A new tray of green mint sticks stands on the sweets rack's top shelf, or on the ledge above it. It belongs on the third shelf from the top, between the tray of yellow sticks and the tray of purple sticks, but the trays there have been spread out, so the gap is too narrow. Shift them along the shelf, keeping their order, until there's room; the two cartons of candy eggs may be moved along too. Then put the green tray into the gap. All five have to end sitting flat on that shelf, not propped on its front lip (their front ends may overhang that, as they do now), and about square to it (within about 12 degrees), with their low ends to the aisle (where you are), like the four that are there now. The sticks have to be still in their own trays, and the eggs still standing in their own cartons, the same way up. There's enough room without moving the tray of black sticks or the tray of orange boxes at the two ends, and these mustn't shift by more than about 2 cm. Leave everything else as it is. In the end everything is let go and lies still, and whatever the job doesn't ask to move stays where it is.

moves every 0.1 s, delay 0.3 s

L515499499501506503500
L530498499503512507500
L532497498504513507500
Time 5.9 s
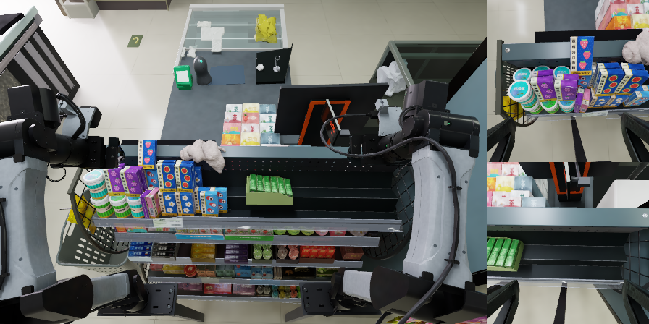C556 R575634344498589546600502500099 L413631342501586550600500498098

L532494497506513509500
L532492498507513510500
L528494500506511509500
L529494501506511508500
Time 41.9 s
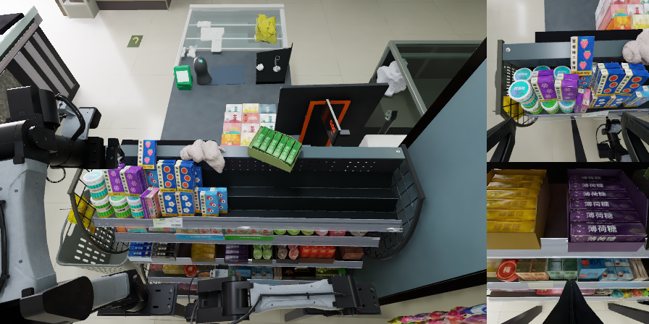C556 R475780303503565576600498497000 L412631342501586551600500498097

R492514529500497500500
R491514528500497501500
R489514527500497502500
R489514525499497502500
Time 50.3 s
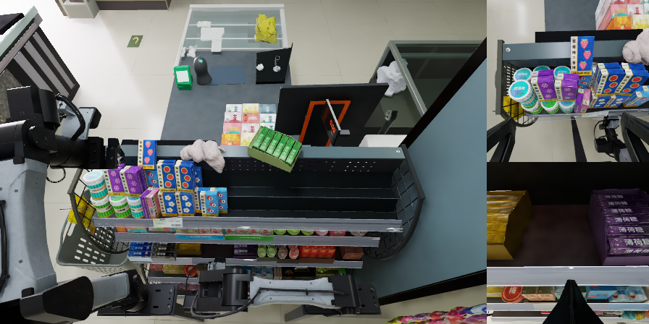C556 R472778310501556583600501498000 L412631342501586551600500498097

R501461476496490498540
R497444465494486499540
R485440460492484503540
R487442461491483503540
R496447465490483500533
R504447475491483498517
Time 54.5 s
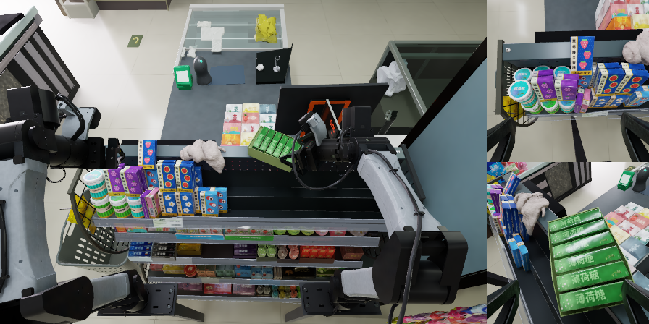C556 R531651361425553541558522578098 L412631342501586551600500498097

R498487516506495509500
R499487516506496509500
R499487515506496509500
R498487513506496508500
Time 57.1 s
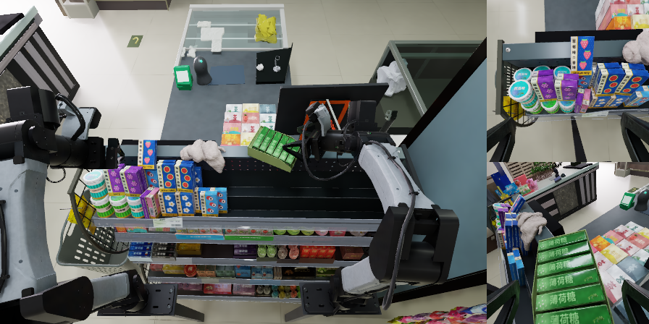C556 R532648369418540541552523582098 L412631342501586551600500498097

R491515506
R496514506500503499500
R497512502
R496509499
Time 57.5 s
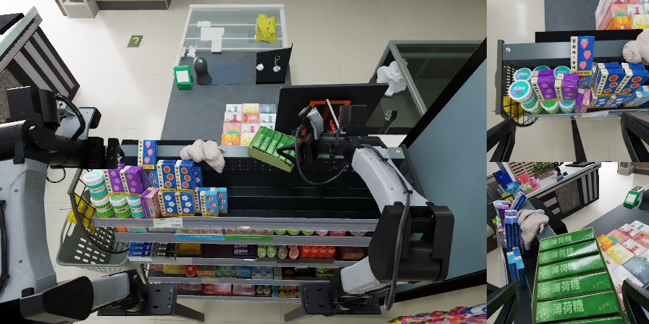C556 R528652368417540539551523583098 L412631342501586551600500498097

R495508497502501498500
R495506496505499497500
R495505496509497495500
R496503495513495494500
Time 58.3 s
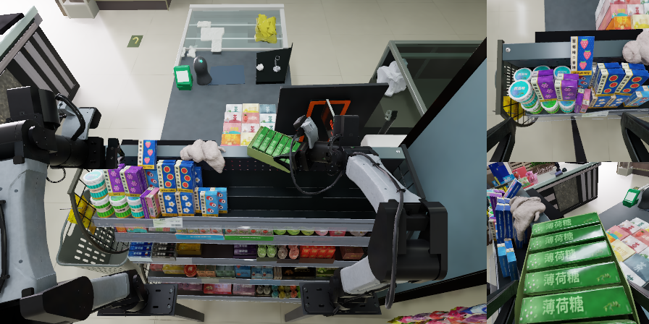C556 R527660367418542540551517585098 L412631342501586551600500498098

R497504500507498497500
R497505500506498497500
R497507501505498498500
R498507501504499498500
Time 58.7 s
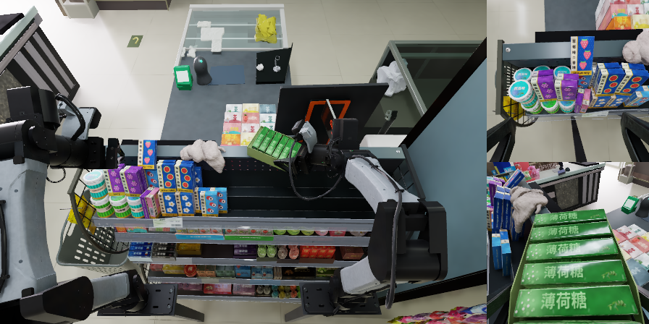C556 R527662367418541541547508588098 L412631342501586551600500498098

R498506501503499498500
R498504501
R497503501
R498503501
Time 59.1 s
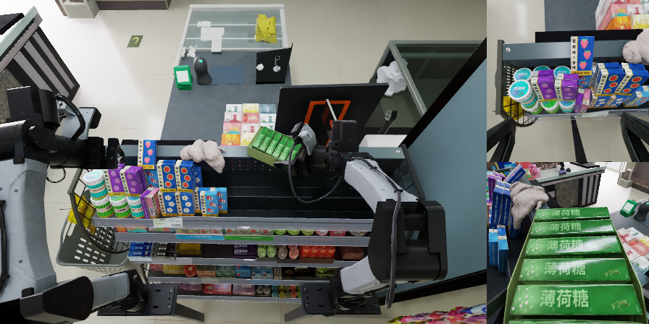C556 R527663367418541541546503589098 L412631342501586551600500498098

R498503501
R498503501
R499502501
R499502500
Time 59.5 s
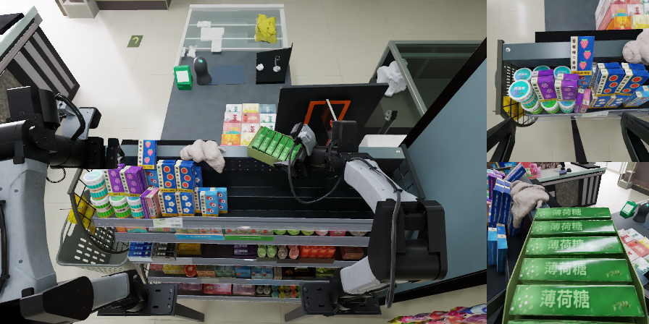C556 R526664367418541541546502589098 L412631342501586551600500498098

hold
hold
hold
hold
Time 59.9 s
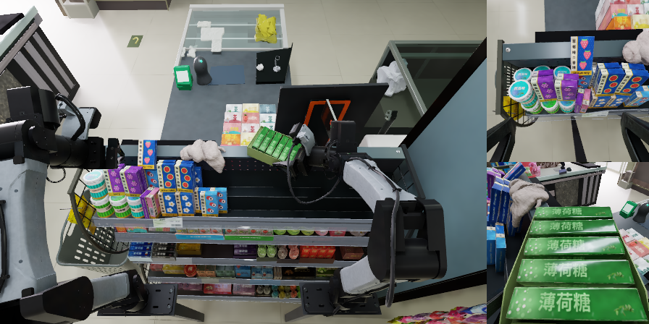C556 R526664367419541541546501589098 L412631342501586551600500498098

R500500500500500501495
R501500501500500501495
R501500501500500501490
R501500500499500501490
R501499500499500501490
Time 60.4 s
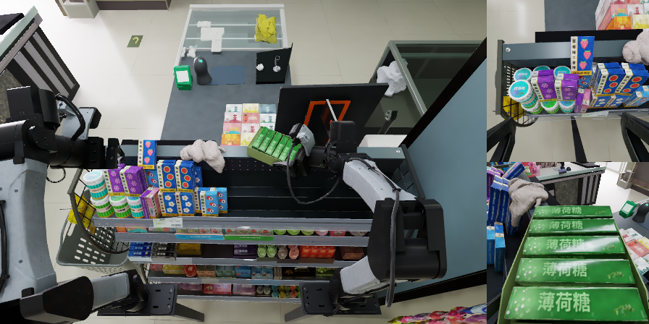C556 R526664367419541541546500589095 L412631342501586551600500498098

R501499500499500501495
R501490499499500501495
R500482498499500501495
R500469495499500501505
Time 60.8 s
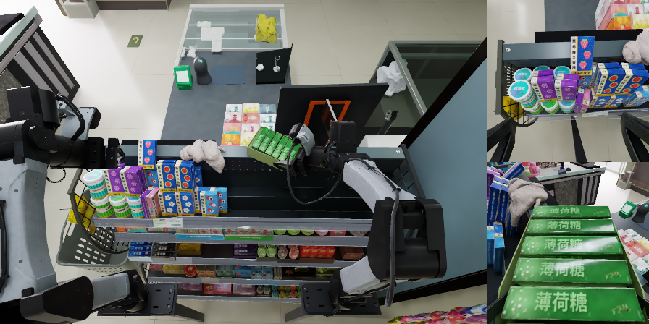C556 R526664367419541542546500589091 L412631342501586551600500498098

R500455492
R500457494
R499460497505499501500
R499469499506499501500
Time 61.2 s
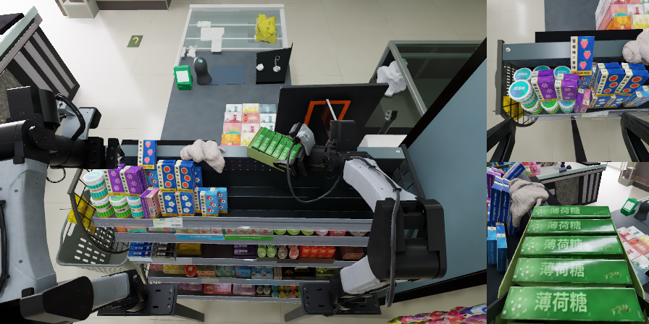C556 R526664367419543540546504589091 L412631342501586551600500498098

R499475500506499501500
R499475502507499501500
R499474503508499501500
R499475503508499501500
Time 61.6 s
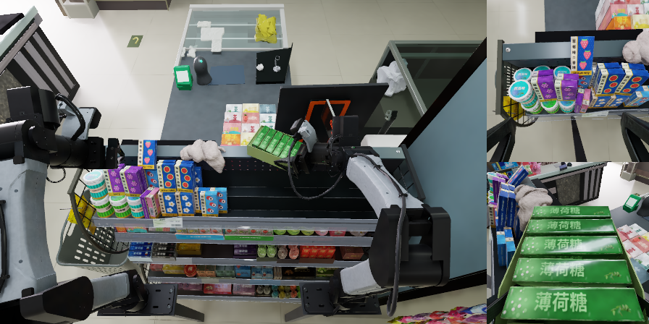C556 R526660365419545539546507588091 L412631342501586551600500498098

R499480502507499501500
R499489500504499501500
R499497500
hold
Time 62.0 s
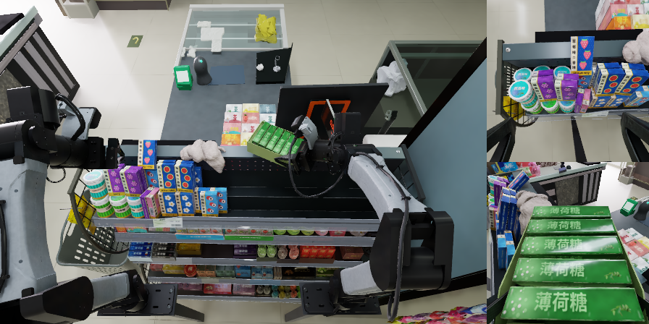C556 R526655365419543541546503589091 L412631342501586551600500498098

hold
R493499487500502500500
R487498473499504499500
R487499470498505498500
R487501467496508497500
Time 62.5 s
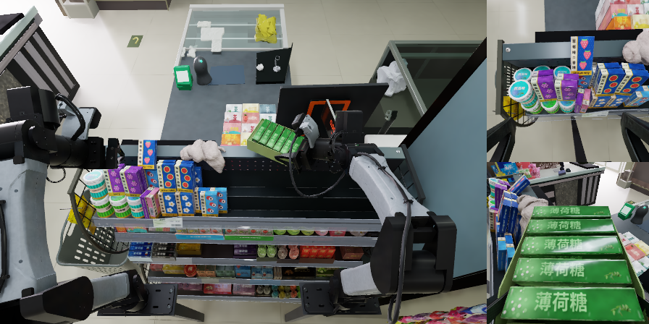C556 R526653365419542542546501589091 L412631342501586551600500498098

R490507470494512496500
R494514475493512495500
R493513474493513495500
R494512474493515495500
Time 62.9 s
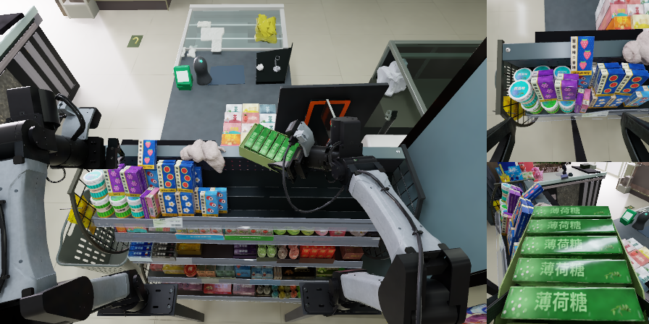C556 R520648355419541543546499589091 L412631342501586551600500498098

R497515477492514495500
R495514475492515494500
R496514476492517494500
R499517480492516493500
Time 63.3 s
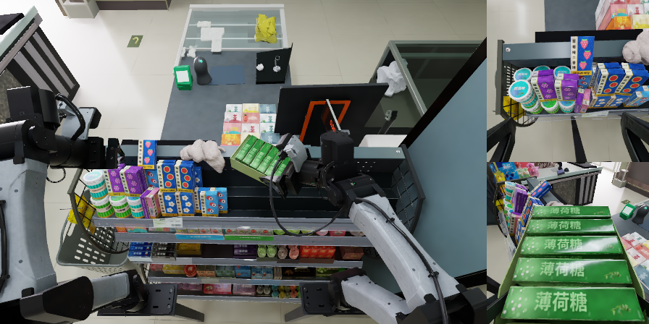C556 R514647343423544546551499586091 L412631342501586551600500498098

R499516478493517494500
R500515479493519493500
R501515484494518493500
R501513482495518493500
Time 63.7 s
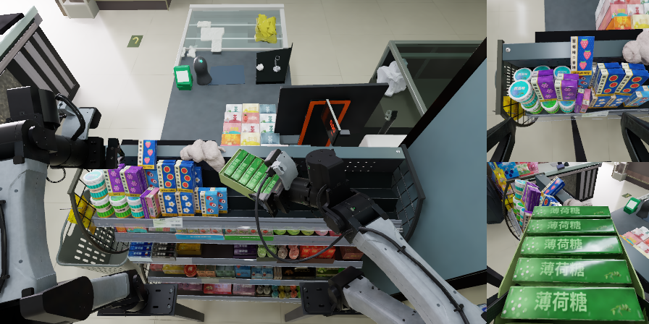C556 R508646331426547547554501584091 L412631342501586551600500498098

R502511485496521493500
R503508491498520494500
R502503490500520496500
R501498491501523497500
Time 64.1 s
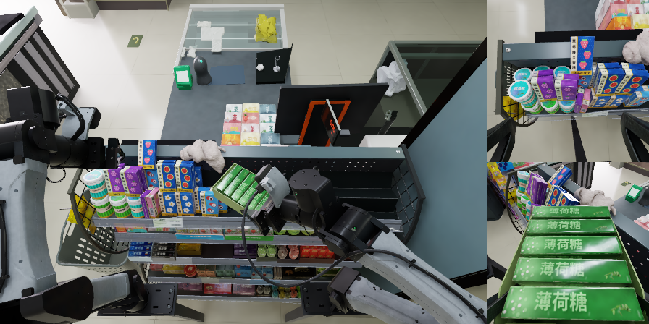C556 R504648320431554548559504581091 L412631342501586551600500498098

R501496496503521498500
R498499493502521498500
R499505495503525497500
R499505495503522497500
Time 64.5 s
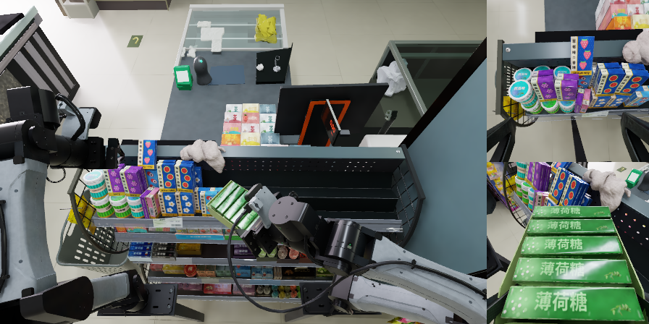C556 R498650307436560548562504578091 L412631342501586551600500498098

R497508493504522498500
R498510495505525499500
R498508497506523499500
R496515496507523500500
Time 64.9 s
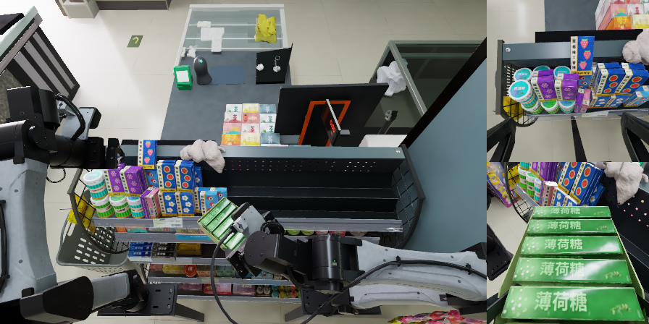C556 R495653299442564551568504573091 L412631341501586551600500498098

R497518500508524501500
R498515504510522501500
R497519503510520501500
R497520505511520502500
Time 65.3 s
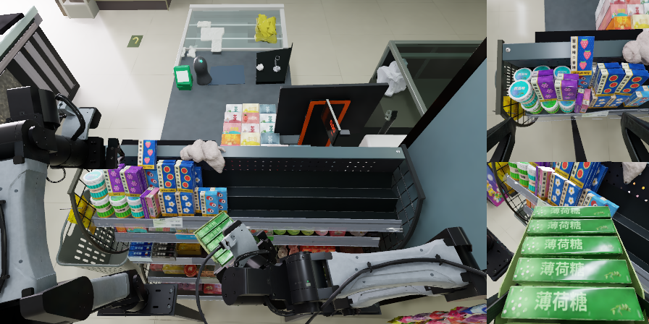C556 R491660292451568555577503564091 L412631341501586551600500498098

R497517507512518502500
R497522509512517502500
R496523511513516503500
R497519512514514503500
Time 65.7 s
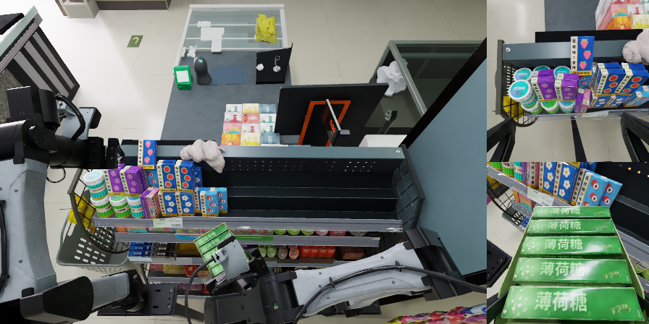C556 R488670287460570559584502554091 L412631341501586551600500498098

R497524512514513502500
R498527514515513503500
R500524515515512502500
R501528515516511501500
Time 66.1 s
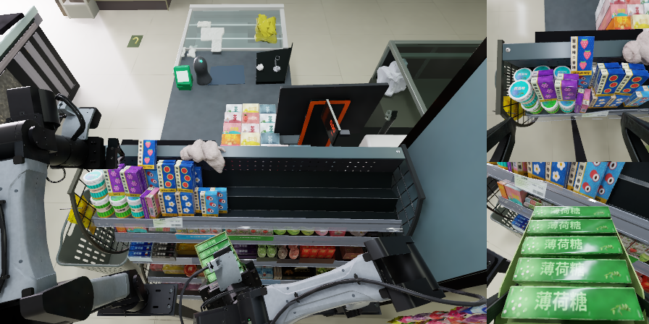C556 R485680285467571563589502545091 L412631341501586551600500498098

R502530515516511500500
R504526516517510500500
R504528515516510499500
R501526514517510501500
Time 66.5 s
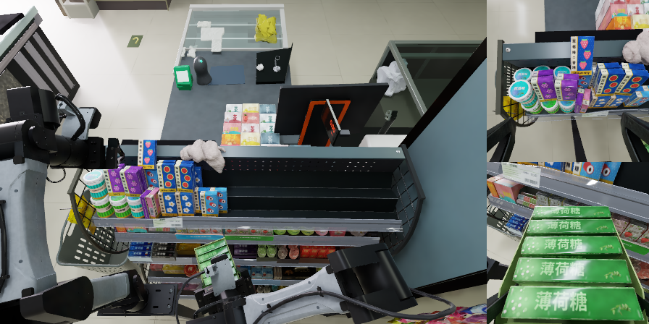C556 R481691284472570566593503537091 L412631341501586551600500498098

R501521515517509501500
R500524514517509500500
R501524514517509500500
R502520515517508499500
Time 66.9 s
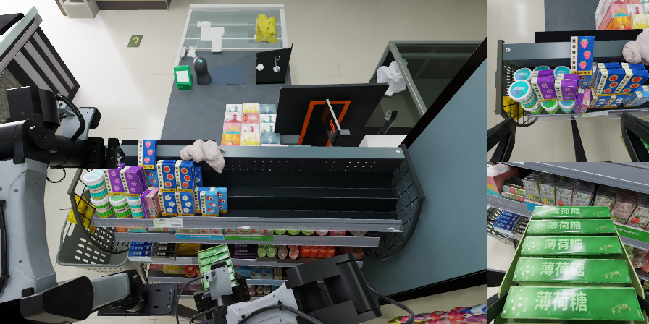C556 R479704283478570568596502529091 L412631341501586551600500498098

R505524515517507498500
R505525515518507498500
R505521516518506498500
R506525516518506497500
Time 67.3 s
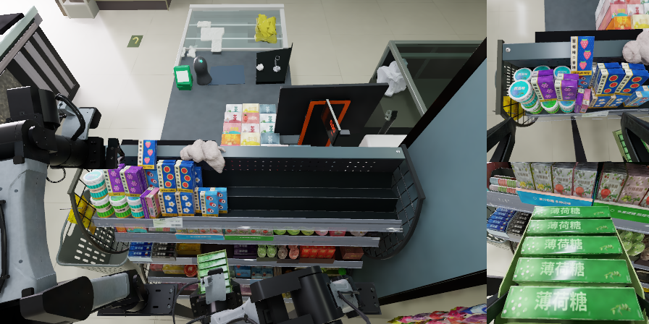C556 R476715282483569570598504521091 L412631341501586551600500498098

R507526517518506496500
R508521517518505496500
R511524519518505494500
R512525521518505494500
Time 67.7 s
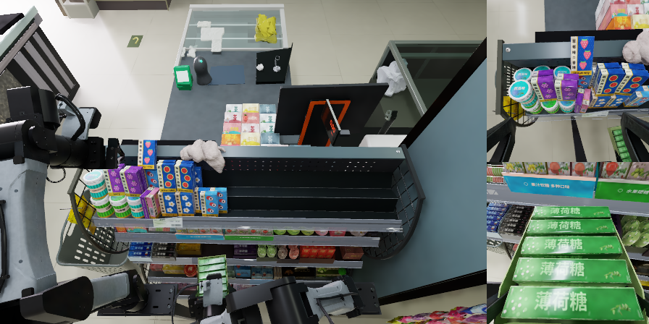C556 R473726281487569572599505513091 L412631341501586551600500498098

R511521521518504494500
R514524523517503493500
R514526525517503492500
R513522525517502492500
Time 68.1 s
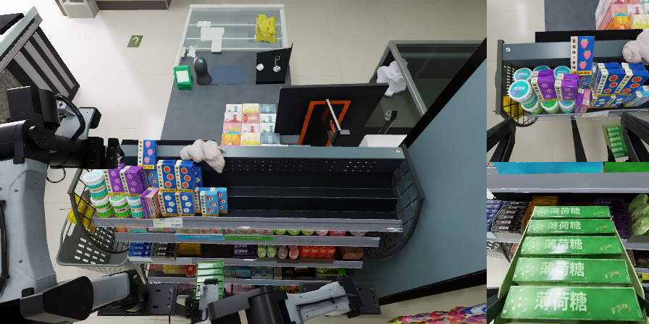C556 R469738280490568573600507506091 L412631341501586551600500498098

R513526527516502492500
R515528528516502491500
R515524527516501492500
R516526527515501492500
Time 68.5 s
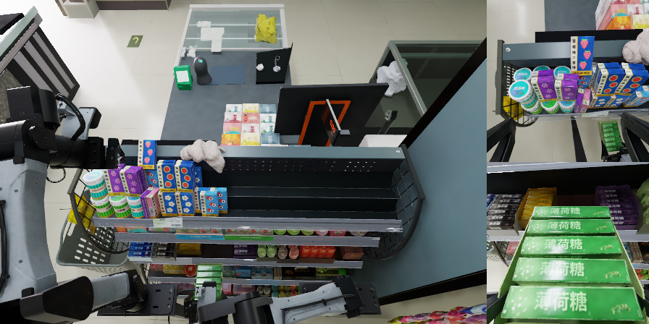C556 R466749281493568573600507502091 L412631341501586551600500498098

R518524527515500491500
R515524526514500491500
R519515525515500491500
R521512524515499490500
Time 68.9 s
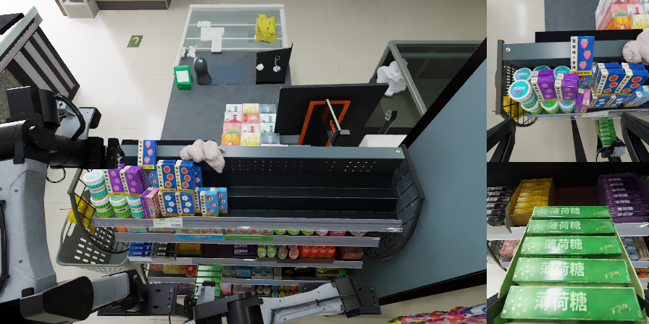C556 R464759283495568573600508499091 L412631341501586551600500498098

R522509523515499489500
R521510523514499489500
R524509524514499489500
R526508524514499488500
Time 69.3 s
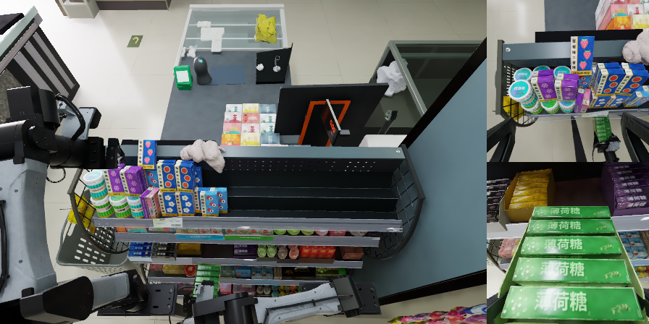C556 R461766284495568573599510497091 L412631341501586551600500498098

R526507523514499488500
R525507521514498488500
R526506521514498488500
R527506521514498488500
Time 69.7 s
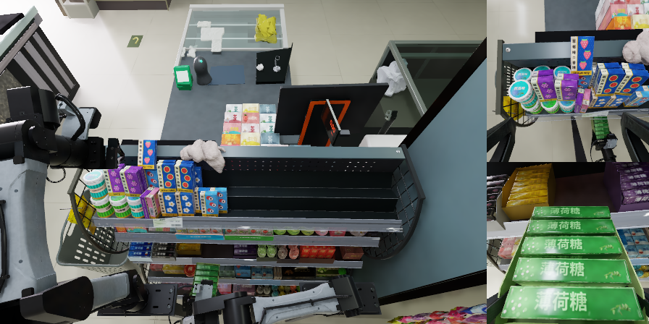C556 R460770285495568573599511496091 L412631341501586551600500498098

R528504521514499488500
R528501521514499488500
R528499520514499488500
R529498520514499488500
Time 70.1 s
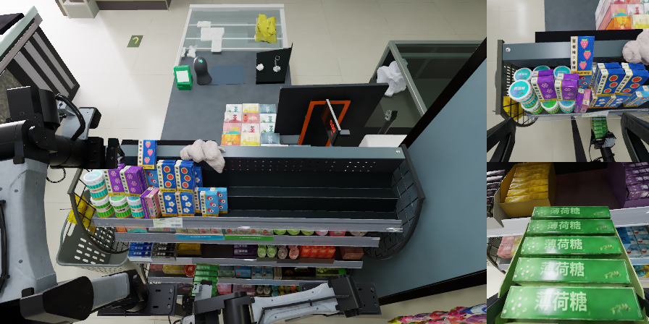C556 R459773286495568573599511496091 L412631341501586551600500498098

R530498520514499487500
R531498520514499487500
R528497520514499488500
R521493517513498491500
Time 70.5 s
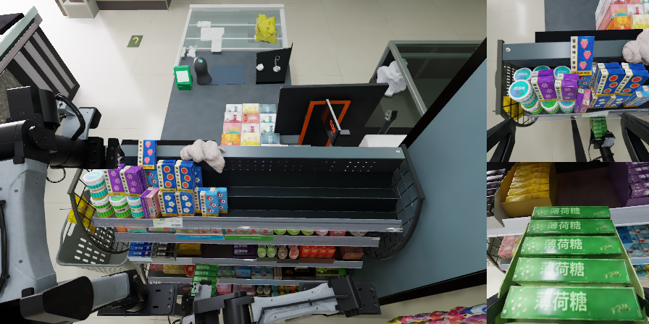C556 R459773286495568573599511496091 L412631341501586551600500498098

R512489514511498494500
R505488510509498497500
R501490506507498499500
R499493504505499500500
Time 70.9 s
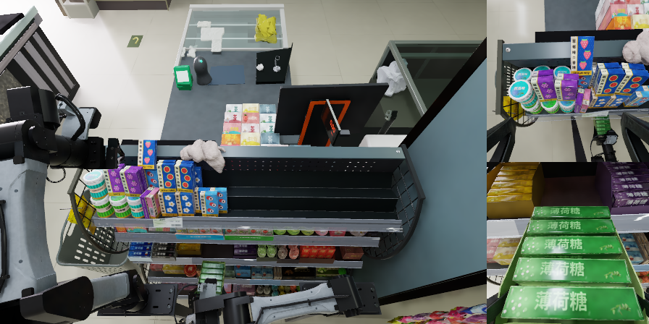C556 R465775289501565576600502496091 L412631341501586551600500498098

R499496502
R498498500
R498500499
R498500498
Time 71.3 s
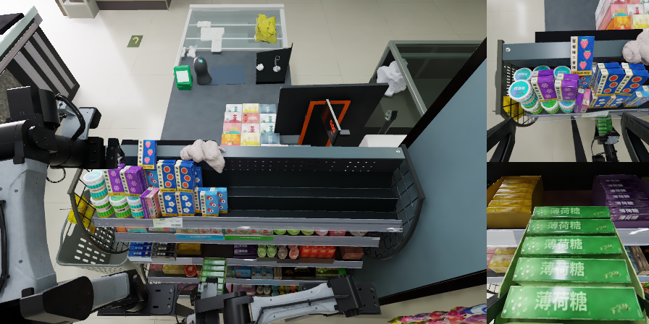C556 R467773291502559581600500498091 L412631341501586551600500498098

R498501498
R498500498
R498500498
R498500498
R498500499
R498500499
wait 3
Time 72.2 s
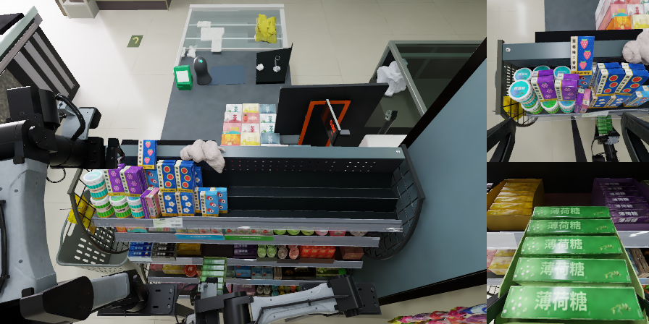C556 R466772291502558581600500498091 L412631341501586551600500498098

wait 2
R500505511
R501509523
R501513534
R503515540
R501515540
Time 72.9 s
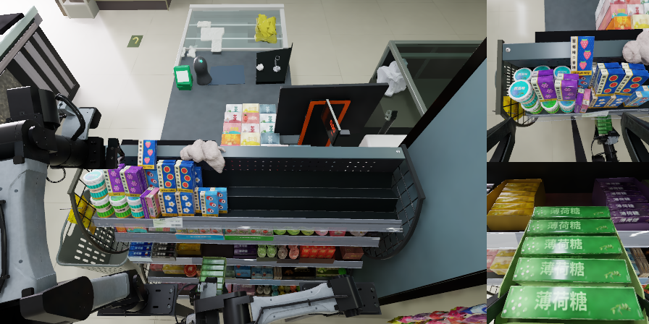C556 R466773292501559581600501498091 L412631341501586551600500498098

R498515537500497500500
R499516535500496500500
R499516536501496500500
R499517536501496500500
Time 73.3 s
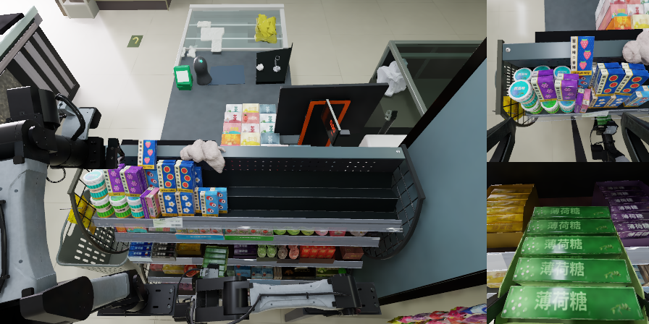C556 R467776304504560580600501494091 L412631341501586551600500498098

R499517537501496500500
R498515533501496501500
R497514529501497501500
R494513524501497502500
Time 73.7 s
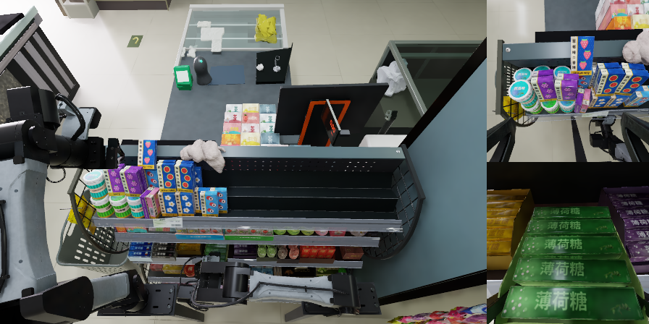C556 R467780316504560580600500495091 L412631341501586551600500498098

R492512520501497503500
R491508514500497503500
R490507511500497504500
R491509509500497504500
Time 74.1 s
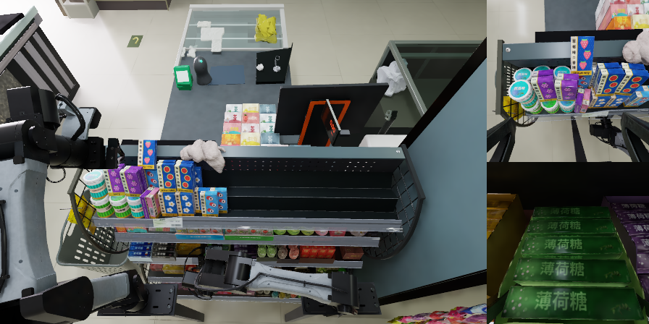C556 R469784325506560580600497496091 L412631341501586551600500498098

R492511508500498504500
R494510507499498504500
R494509507499498504500
R493508507499499505500
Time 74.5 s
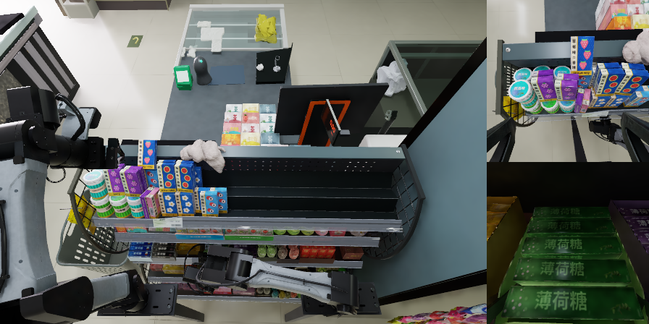C556 R469785328505559581600496497091 L412631341501586551600500498098

R492509508500499505500
R492508507500499505500
R493507504499498504500
R495505502499498504500
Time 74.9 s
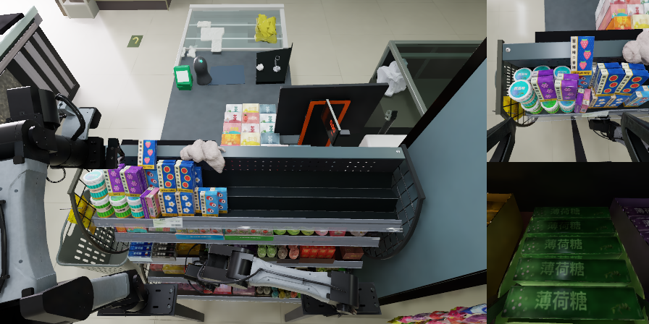C556 R469787330505559580600496497091 L412631341501586551600500498098

R495505501499498504500
R495505501499499504500
R496505501499499504500
R497505500499499503500
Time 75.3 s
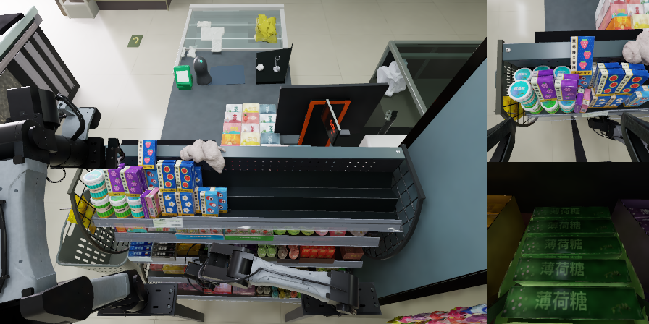C556 R468788331504559581600497497091 L412631341501586551600500498098

R497504500
R498503499
R499503498
R499502498
